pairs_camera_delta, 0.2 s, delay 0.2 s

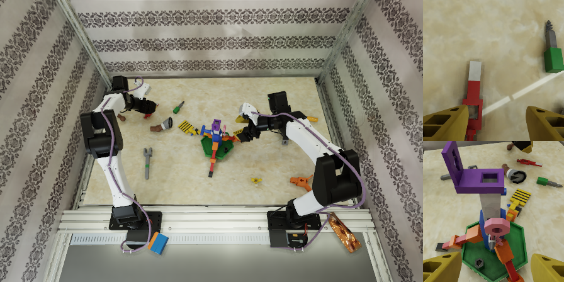R 103 -54 907, -84 10 54, 23 -84 50, 57. L -300 -168 1118, 40 -5 91, 87 33 -37, 48. Camera 966, -2 -49 -87

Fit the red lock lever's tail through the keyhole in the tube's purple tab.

R: rotation rx=+0.0 ry=+0.0 rz=-0.1 grip=+1 | L: position x=-14 y=-13 z=+10 rotation rx=+3.6 ry=-4.9 rz=+3.3 grip=+1
